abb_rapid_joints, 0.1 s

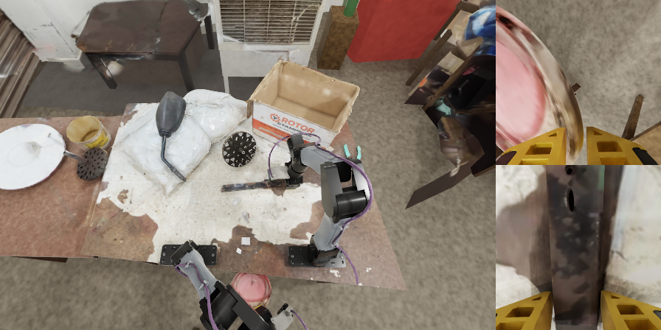R joints 11 105 60 -45 -10 -86, 293 -145 58, -4 16 -99, 99 12 -2, 29. L joints -131 138 89 -69 -11 -70, -179 -26 -5, 45 22 -87, -77 -39 -50, 9. Camera -88 16 950, 46 1 -89, 1 -100 0
T_ROB_R: MoveAbsJ [11.0,105.5,60.3,-45.1,-9.5,-85.8], vmax, fine, tool0;
T_ROB_R: g_MoveTo 29.0;
T_ROB_L: MoveAbsJ [-130.9,137.8,88.7,-68.9,-11.2,-70.5], vmax, fine, tool0;
T_ROB_L: g_MoveTo 9.4;

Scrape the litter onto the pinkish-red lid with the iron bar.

T_ROB_R: MoveAbsJ [10.9,105.7,60.7,-45.7,-10.8,-85.4], vmax, fine, tool0;
T_ROB_R: g_MoveTo 0.0;
T_ROB_L: MoveAbsJ [-130.2,137.4,88.5,-69.7,-11.0,-70.0], vmax, fine, tool0;
T_ROB_L: g_MoveTo 0.0;
